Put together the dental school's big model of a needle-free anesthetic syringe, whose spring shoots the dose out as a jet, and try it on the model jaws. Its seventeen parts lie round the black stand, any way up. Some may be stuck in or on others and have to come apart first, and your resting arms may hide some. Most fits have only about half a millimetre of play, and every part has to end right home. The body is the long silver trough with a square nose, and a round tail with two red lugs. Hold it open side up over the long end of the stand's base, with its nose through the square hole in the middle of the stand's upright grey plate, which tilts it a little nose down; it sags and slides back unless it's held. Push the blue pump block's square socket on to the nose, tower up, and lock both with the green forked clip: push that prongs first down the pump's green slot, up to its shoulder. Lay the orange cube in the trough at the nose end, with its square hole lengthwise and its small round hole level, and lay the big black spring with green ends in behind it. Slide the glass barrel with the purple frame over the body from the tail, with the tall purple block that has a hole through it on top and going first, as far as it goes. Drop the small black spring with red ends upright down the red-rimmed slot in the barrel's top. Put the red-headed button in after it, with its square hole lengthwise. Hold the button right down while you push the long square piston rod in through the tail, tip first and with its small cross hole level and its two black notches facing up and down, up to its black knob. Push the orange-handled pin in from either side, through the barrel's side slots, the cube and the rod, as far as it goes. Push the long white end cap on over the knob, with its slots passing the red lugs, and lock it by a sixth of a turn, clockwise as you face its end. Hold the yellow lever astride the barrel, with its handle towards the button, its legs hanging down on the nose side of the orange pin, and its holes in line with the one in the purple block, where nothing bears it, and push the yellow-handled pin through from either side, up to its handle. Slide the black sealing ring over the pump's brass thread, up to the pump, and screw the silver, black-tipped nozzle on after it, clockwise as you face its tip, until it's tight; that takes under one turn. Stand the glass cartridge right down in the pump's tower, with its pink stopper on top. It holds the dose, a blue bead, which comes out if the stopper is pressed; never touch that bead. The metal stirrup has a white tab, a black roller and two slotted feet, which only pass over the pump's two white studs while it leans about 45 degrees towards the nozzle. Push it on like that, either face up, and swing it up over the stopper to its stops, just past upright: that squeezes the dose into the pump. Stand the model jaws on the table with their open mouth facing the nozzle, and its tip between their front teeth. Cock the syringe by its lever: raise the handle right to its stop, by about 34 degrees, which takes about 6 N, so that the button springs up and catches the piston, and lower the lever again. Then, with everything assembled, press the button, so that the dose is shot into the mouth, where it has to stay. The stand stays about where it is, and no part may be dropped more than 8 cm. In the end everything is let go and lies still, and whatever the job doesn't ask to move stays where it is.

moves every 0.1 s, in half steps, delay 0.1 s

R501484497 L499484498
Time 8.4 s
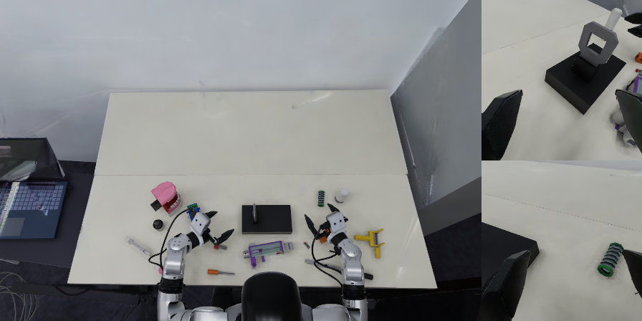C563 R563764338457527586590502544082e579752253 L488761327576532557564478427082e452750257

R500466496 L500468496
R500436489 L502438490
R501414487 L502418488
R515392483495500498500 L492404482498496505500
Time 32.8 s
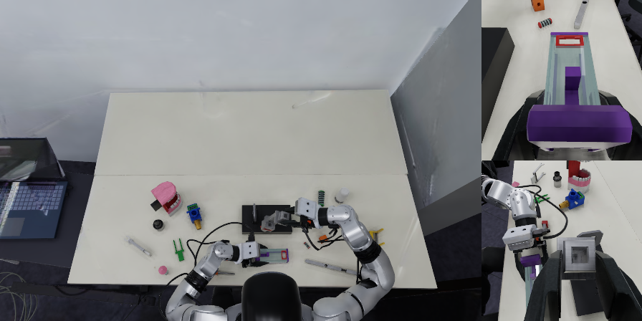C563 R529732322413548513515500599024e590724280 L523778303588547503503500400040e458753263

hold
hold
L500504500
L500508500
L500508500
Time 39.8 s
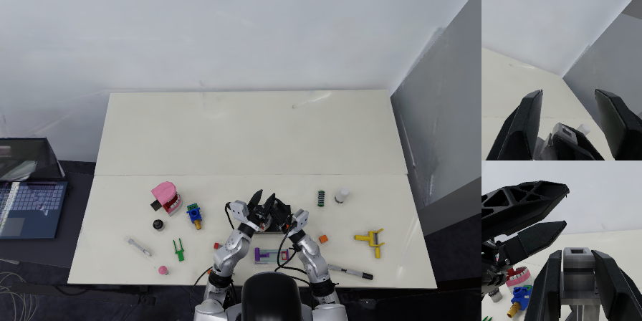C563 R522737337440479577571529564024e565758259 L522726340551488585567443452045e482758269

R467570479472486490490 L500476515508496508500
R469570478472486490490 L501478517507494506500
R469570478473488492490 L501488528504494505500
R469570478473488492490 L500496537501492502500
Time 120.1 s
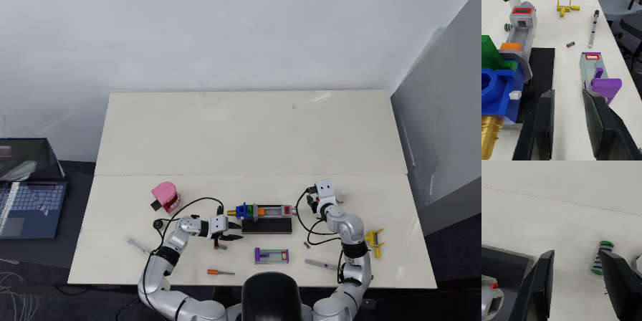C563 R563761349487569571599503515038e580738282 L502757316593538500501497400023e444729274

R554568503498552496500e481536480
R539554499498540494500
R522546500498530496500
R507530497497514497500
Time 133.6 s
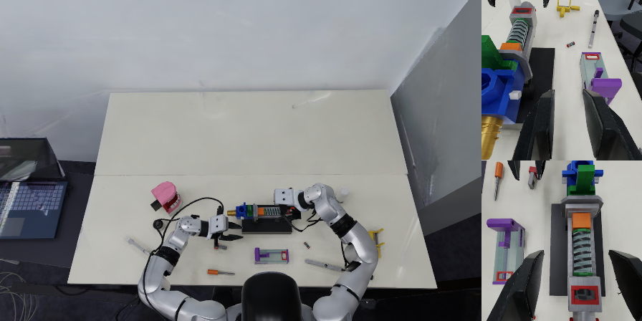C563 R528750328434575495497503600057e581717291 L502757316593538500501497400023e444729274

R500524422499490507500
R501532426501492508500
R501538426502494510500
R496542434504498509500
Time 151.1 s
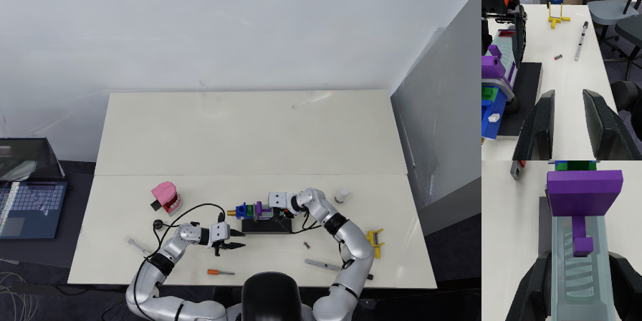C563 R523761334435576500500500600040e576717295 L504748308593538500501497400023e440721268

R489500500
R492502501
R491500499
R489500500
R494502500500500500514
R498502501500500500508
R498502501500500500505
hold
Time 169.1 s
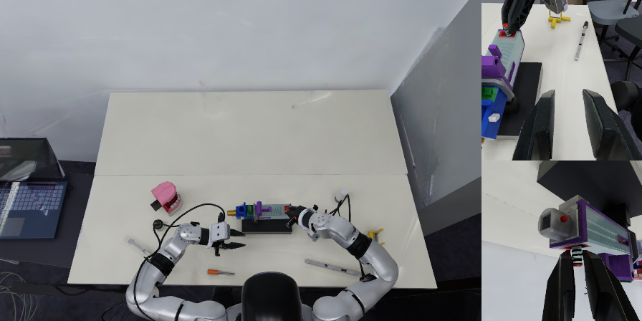C563 R536752334456575550430507429008e589717283 L504748308593538500501497400023e440721268

R500500500500500500514
R500498500500500500508
hold
hold
hold
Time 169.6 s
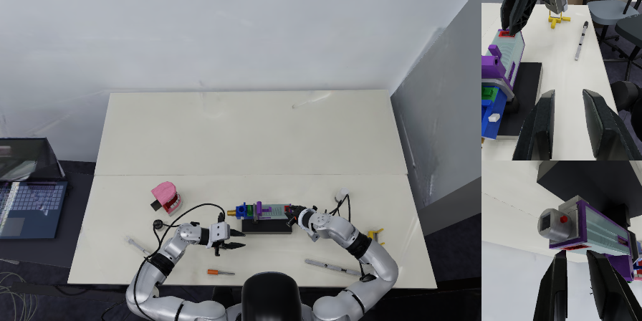C563 R536753334456575550430507429016e589717283 L504748308593538500501497400023e440721268

hold
hold
R500496500
hold
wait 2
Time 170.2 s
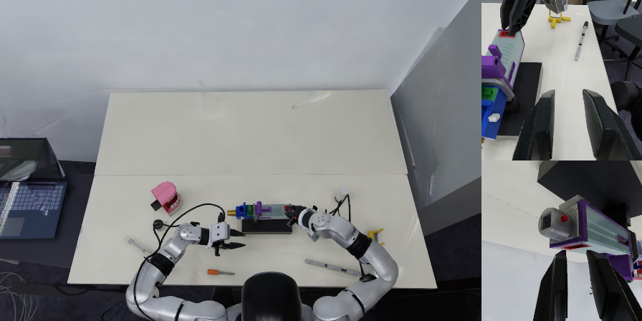C563 R536752334456575550430507429016e589717283 L504748308593538500501497400023e440721268

hold
R500486500 L471512499504508509513
R499472498 L445526499507516517513
R499474498 L444526502509514516507
R501488497 L444532506508514518500
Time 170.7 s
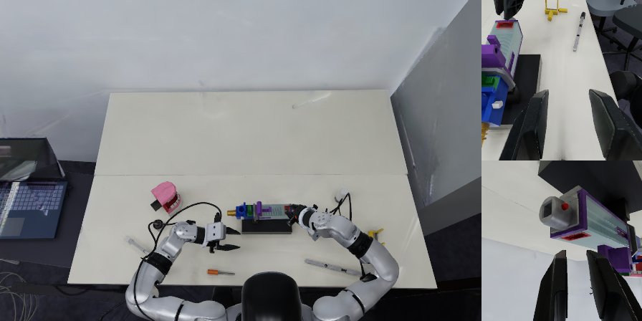C563 R536749334456574550431508428016e589715284 L497750308590544496496500400035e440721268

L439538509509516520500
L427546513509516522500
L448532511507512517500
L454538509504508520500
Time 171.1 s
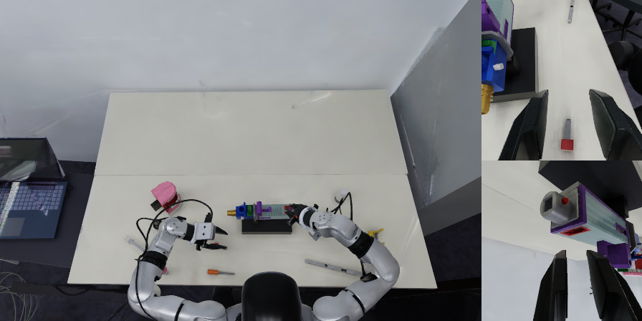C563 R536748333456575550431507428016e589715284 L487757310584553491487503401035e441723269

L455546506503506523500
L453552507502504525500
L459544506502504521500
L470538506501504517500
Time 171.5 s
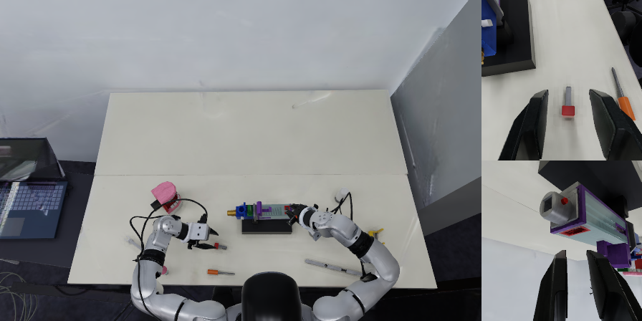C563 R536748333456575550431507428016e589715284 L480765311576564489484502401035e442724271

L481534506502502514500
L486530504501502513500
L491524504500502511500
L493520505501502508500
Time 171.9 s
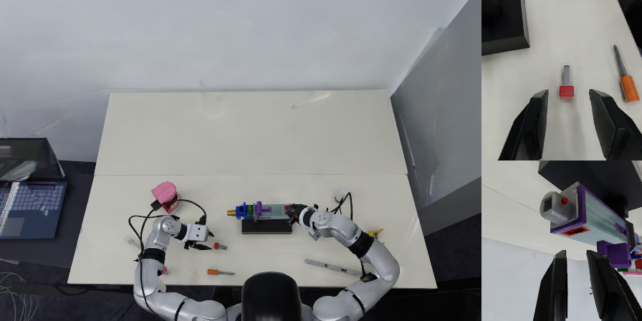C563 R536748333456575550431507428016e589715284 L477770311571569488482501402035e443726272

L493518505501502508500
L493516505501502508500e502492510
L493516505500502506500e503492512
L494514502500500504500
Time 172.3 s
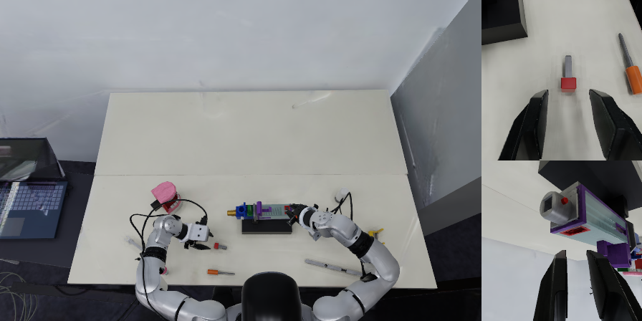C563 R536748333456575550431507428016e589715284 L476773312568572487480501402035e443726274

L496512500
hold
hold
hold
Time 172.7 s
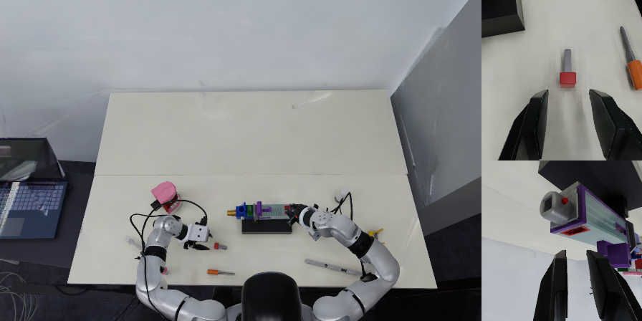C563 R536748333456575550431507428016e589715284 L475774312567573487482500402035e444726274

L511514500
L519524499502498499500
L516524497
L513524495
L511522495
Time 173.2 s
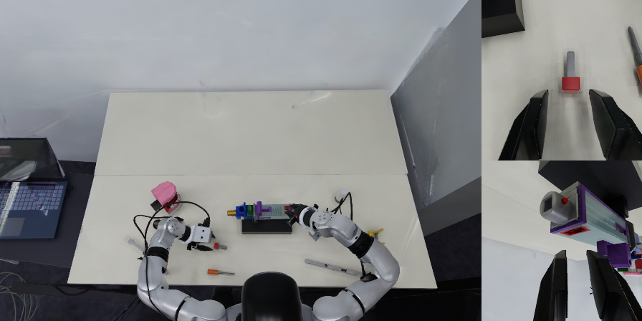C563 R536748333456575550431507428016e589715284 L478778312568573489483502402035e444727274

L511522495
L505514496
L505514496
L505516496
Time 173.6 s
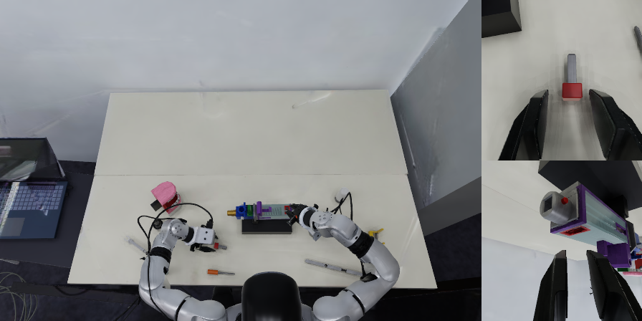C563 R536748333456575550431507428016e589715284 L480780311568573489482502402035e445729275

L507518497
L507518497
L503514497
L500508496
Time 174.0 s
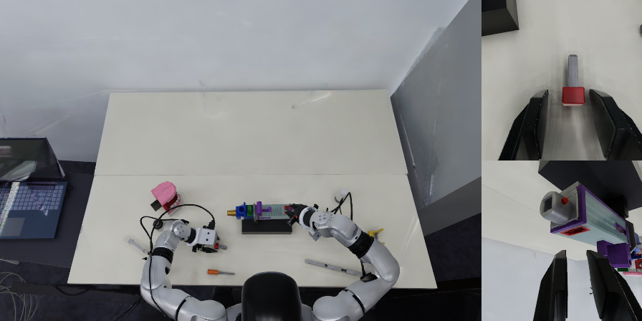C563 R536748333456575550431507428016e589715284 L481783311568573489483502402035e445730275

L498504496
L500504496
L500504496
L500504496
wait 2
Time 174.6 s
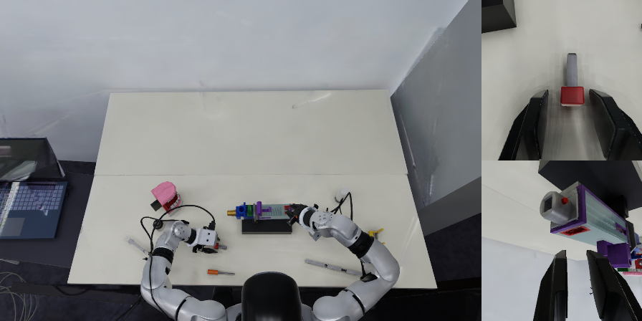C563 R536748333456575550431507428016e589715284 L481783311567573489483501402035e445730275

L500500500498500501465
L500500500498500501465
L500500500498500501479
L501500502500500500483
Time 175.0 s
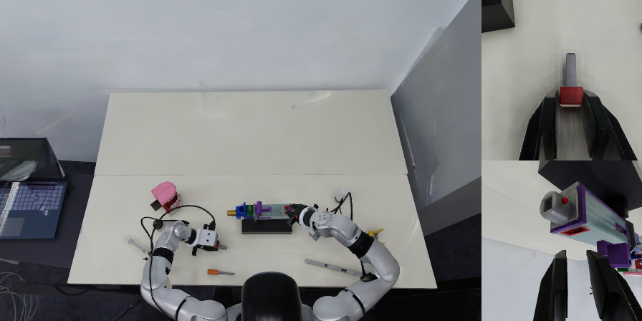C563 R536748333456575550431507428016e589715284 L481783311567573489483501402017e445730275

L501500502500500500483
L500500500500500500483
L498500501
hold
L498488501
L501476502
L503466501
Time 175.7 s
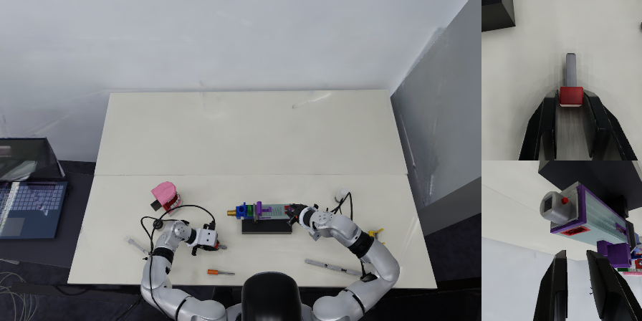C563 R536748333456575550431507428016e589715284 L481782311567574489483500402018e445729275

L503464503504500498490
L501474502
L503484503
L502490504
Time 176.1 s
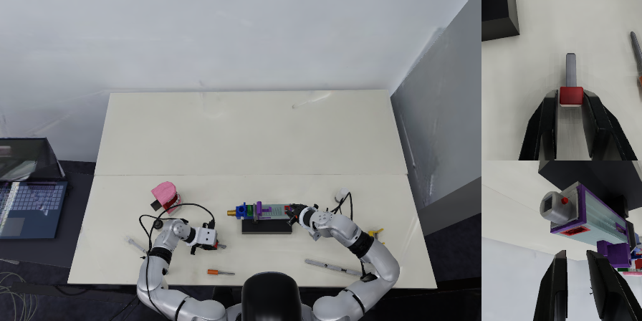C563 R536748333456575550431507428016e589715284 L481779310566574488482501402018e444727274

L500492504
L500492504
L500492506
L502494504
hold
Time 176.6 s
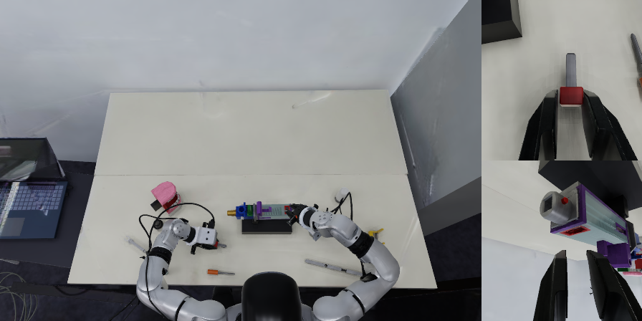C563 R536748333456575550431507428016e589715284 L481778311567574489483502402018e444727274

hold
hold
hold
R508488488499502507500 L503492501509508507490
R518474477499504513500 L505484502519514514490
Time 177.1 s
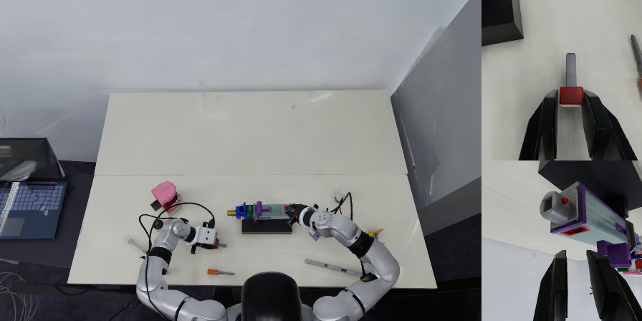C563 R537748334457575550430507429016e590714281 L481777311567574489482503402018e443725274

R521468478506504526500 L510476502531524526490
R510468483515504535500 L513472501537530532490
R513482505521502539500 L522464500546538537490
R517488525526500541500 L523460499552544541490
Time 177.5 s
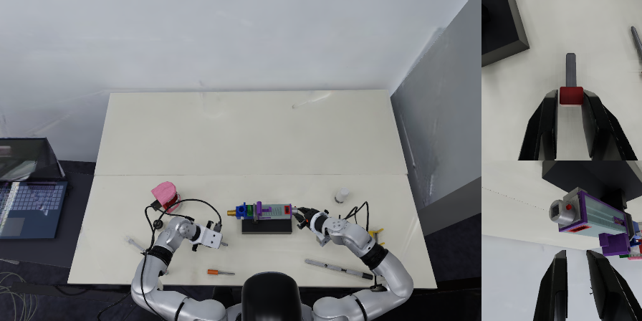C563 R542745330448565555425496434016e595714272 L483771312552585497464519409018e442720273

R535498526527496543500 L534454499559548542490
R553504519524496542500 L538450502561550542490
R563512484519492540500 L551440507564550538490
R569516458518488538500 L559434512564548538490
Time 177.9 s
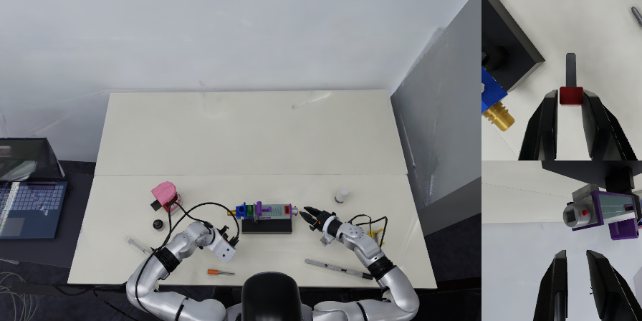C563 R551749332433543560428483433016e598717263 L490761312532593517433535435018e443714275

R562518426516480528500 L579422523563544536490
R551512415519476520500e506484458 L592414533562540534490
R535508414517474508500e504474472 L601416549555530533490
R529508420514476503500 L600424557547520534490
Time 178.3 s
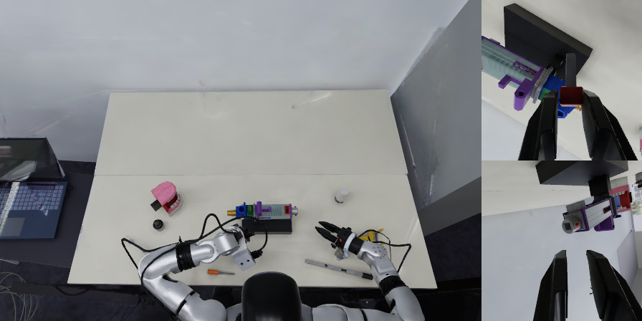C563 R561752318421529554440480423016e599717255 L508745316523587543411537474018e453711287

R521510432506480500500 L598444572543510534490
R519508447506482498500 L593460582542504537490
R512504467503488497500 L583488582541504535490e619450524
R506504482 L574506577538506534490e606460509
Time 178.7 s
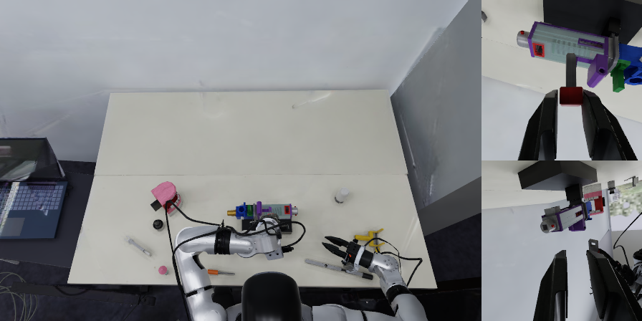C563 R564753309416526547448484416016e600715252 L528737327512578562403521492018e474705298

R502506488 L553526564531506526490
R501506491 L546538548524510520490
R501508491e499488509 L521532535517504510490
R501508491e499488509 L511528521512502503490
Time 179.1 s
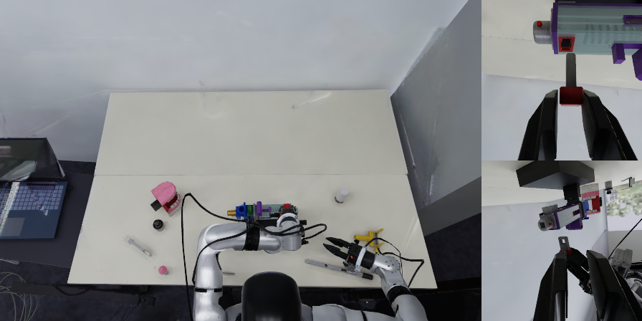C563 R563753309415527546449485415016e600715252 L536743335506570571400509499018e487703299

R502506495 L503516512506500500490
R503506497 L504502509506500500490e508496499
L503496507e506492498
L502496506
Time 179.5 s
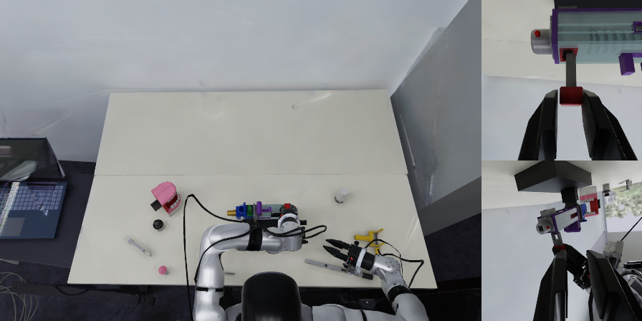C563 R564753308415527546449484415016e600714253 L536745336505569572400508499018e488704299

L506498504
L506496504
L504496505
L502496504
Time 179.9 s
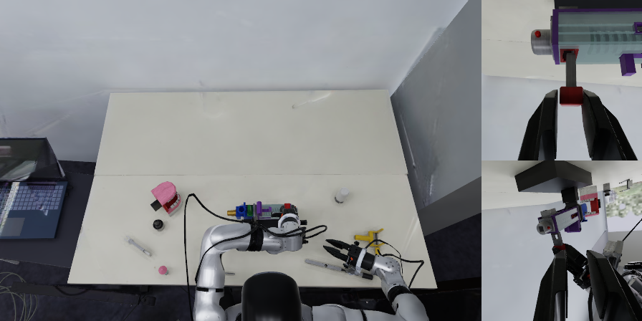C563 R564753308415527546449483416016e600714253 L536746336505569572400508499018e489704299

L501496502
hold
hold
hold
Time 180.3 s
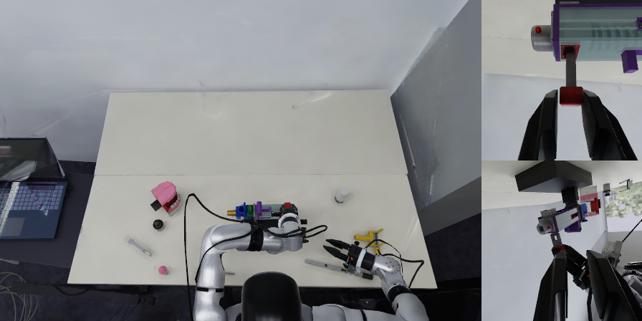C563 R564753308415527546449484416016e600714253 L536745336505568573400508499018e489704299

hold
L502504499
L502506499
L502506499
L500504500
L498504501
L498504501
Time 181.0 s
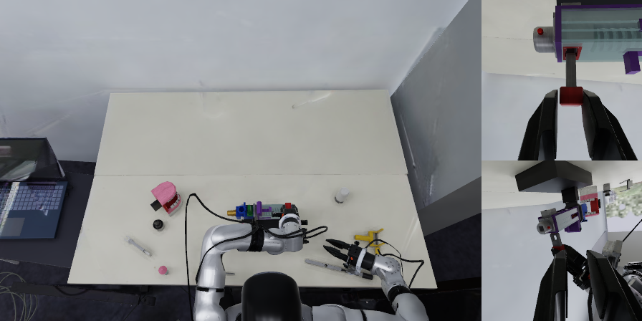C563 R564753308415527546449484416016e600714253 L537746336505568573400508500018e489704299

L498504501
L498504501
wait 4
L500502500499502498490
L498504501
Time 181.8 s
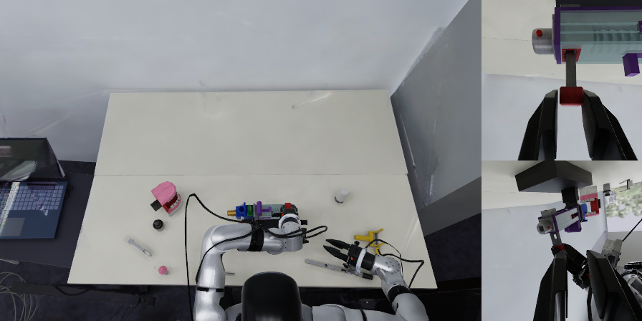C563 R564753308415527546449484416016e600714253 L537746336506568573400509500018e489704299

L498504501
L500504500
L500506500
L499506498
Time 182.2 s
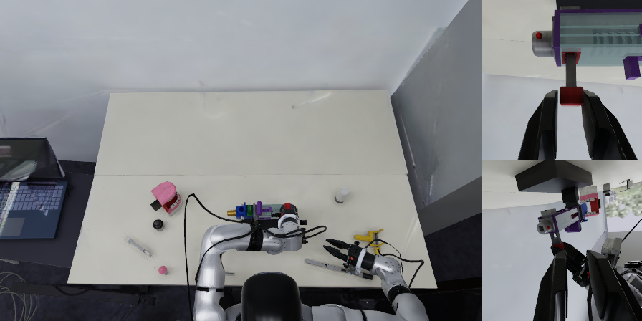C563 R564753308415527546449484416016e600714253 L536747336506568573400509500018e489704299

L501506497e506492498
L501506497e507490497
L501508497
L501510497
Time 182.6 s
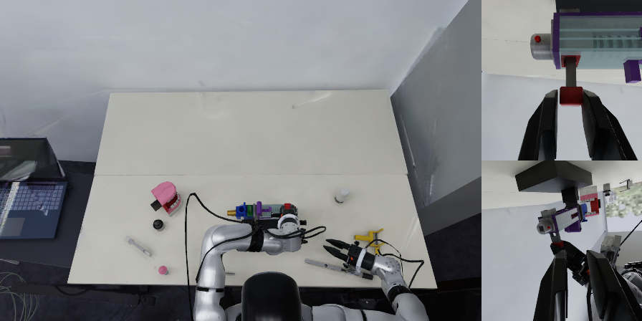C563 R564753308415527546449484416016e600714253 L536748336507568573400510500018e489704299

L501512497
L501516497
L501512497
L501512497
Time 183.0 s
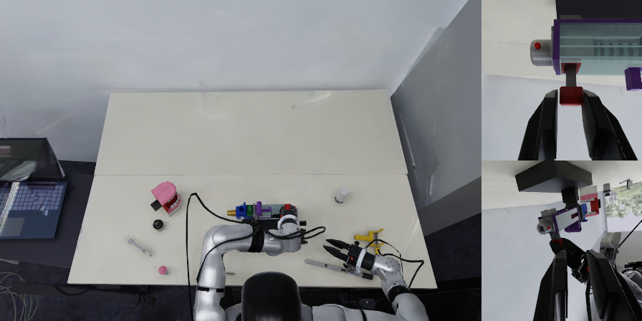C563 R564753308415527546449484416016e600714253 L537750336507568573400510500018e490705299

L501512497
L501510497
L501506497
L501504497
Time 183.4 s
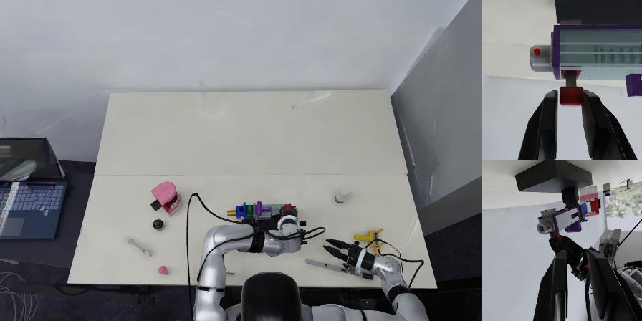C563 R564753308415527546449484416016e600714253 L537751336507568573400510500018e490706299

L501504497
L501504497
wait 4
L499502498500500500514
L500502500501500502508
L500500500501500502505
L498494505
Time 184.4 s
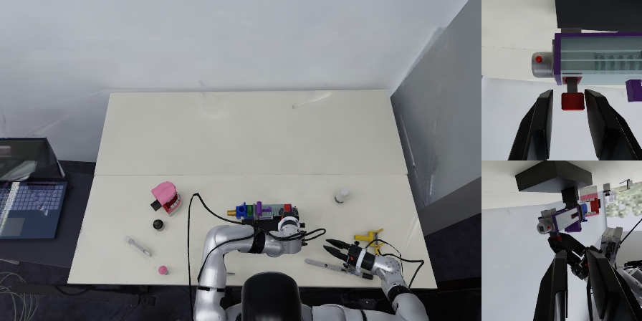C563 R564753308415527546449484416016e600714253 L537752335507568573400509501026e490706299

L498494505
L498494505
L500494504
L499496503
L499496503
hold
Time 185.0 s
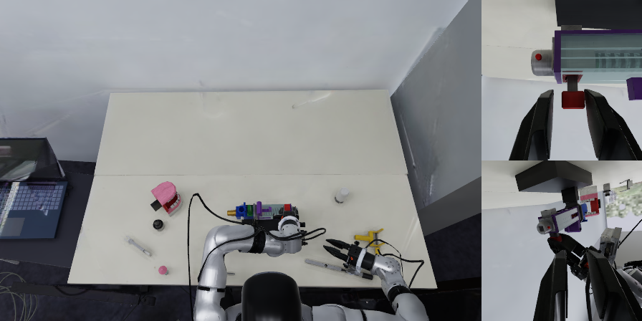C563 R564753308415527546449484416016e600713253 L537751336506568573400509501025e490705299

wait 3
R506500508502516504517 L499488498
R510500518500532506517 L498476496
R515500526500550511510 L498468494
R515496531501556513500 L499468492
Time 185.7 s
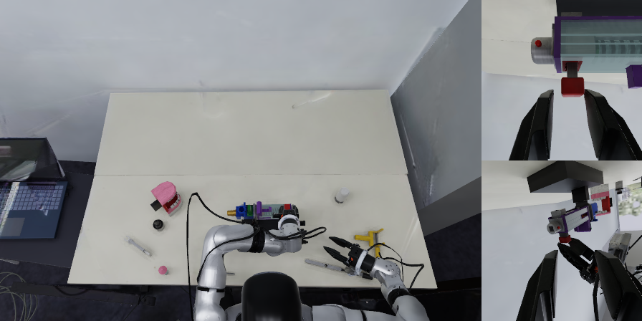C563 R566755310424526559436482425032e600713252 L537747336506567574400509500025e490703299

R520496537501568517500 L500472494
R523496538500578520500 L500478494
R527500534492584523500 L500490494
R526504526489582524500 L500498496
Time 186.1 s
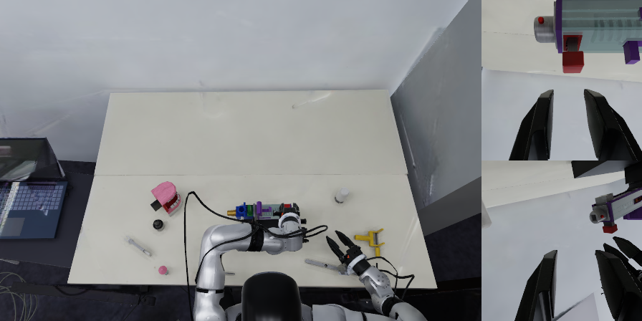C563 R571755317457522588411474463032e599714249 L536742336506567574400509500025e489700298

R526508520483580527500 L500502496
R528508514478578529500 Le505488496
R529510507471574530500e499522507 Le505488496
R530514500463572531500 L497506499
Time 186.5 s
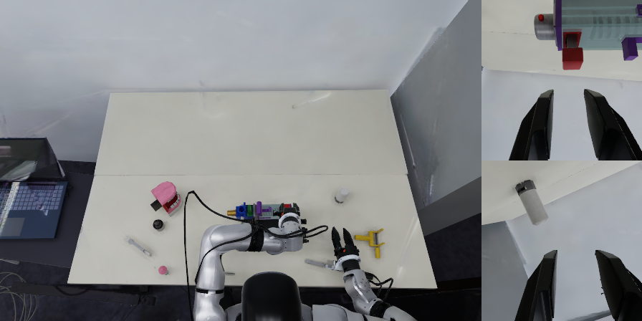C563 R578755321500529596410459512032e599718248 L536742336506567574400509500025e489699298

R537520489456570534500 L499506498
R539524479449566539500
R541522469447558540500
R545522462444554541500
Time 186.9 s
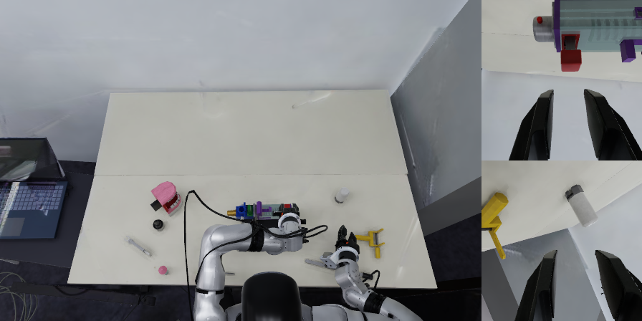C563 R586759319529557577434454559032e599716251 L536742335506568573400509500025e489699298

R546526450445552545500
R545530442449554550500
R536530441458556555500e501492471
R531520454468558557500e501522467
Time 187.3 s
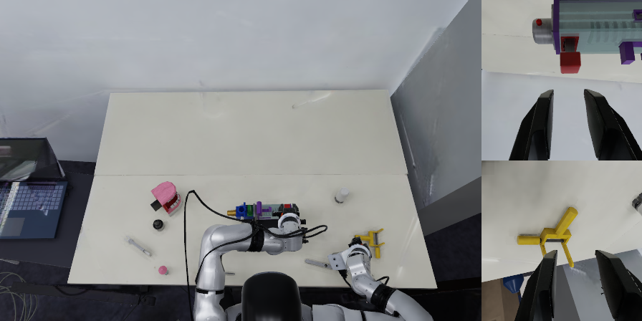C563 R595765307530586541471468590032e599710251 L536743335506568573400509500025e489699298

R528514458473554559500
R529520451470550558500
R525520450474538557500
R523518451478530555500
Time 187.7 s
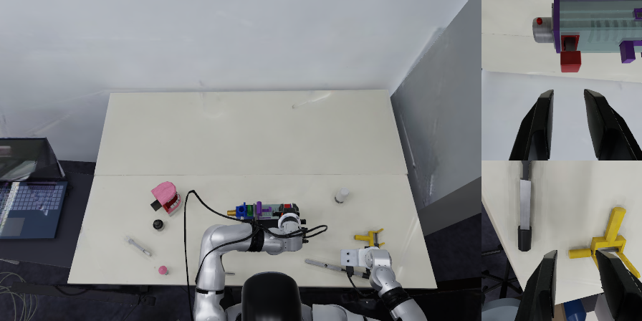C563 R600769299507598517511482598032e599714246 L536743335506568573400509500025e489699298

R521516448482520549500
R522512449486512543500 Le505490496
R518508455490504533500 Le505490496
R514506461493502525500
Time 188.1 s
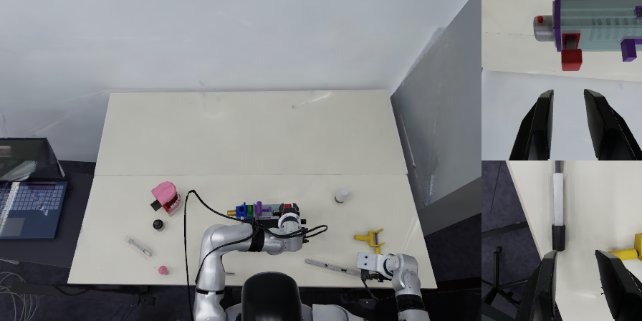C563 R604772290482598507524497597032e599716243 L536742336506567574400509500025e489698298

R506502478497500512500e500490496 L500504500
R502500490e502488499
hold
hold
